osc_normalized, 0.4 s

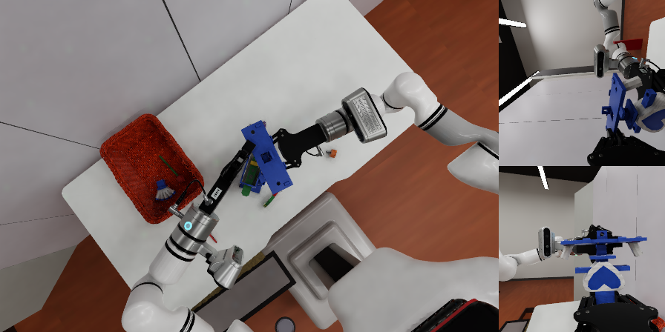R 411 15 300, 20 98 -1, 98 -20 6, 30. L 441 35 392, 31 -95 5, 4 -4 -100, 5. Camera 381 80 825, 8 -6 -100, -61 -79 0

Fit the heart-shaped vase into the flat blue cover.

[0.001, -0.001, -0.002, 0.000, 0.000, 0.000, 1.00, 0.005, -0.001, -0.045, 0.000, 0.000, 0.000, 1.00]
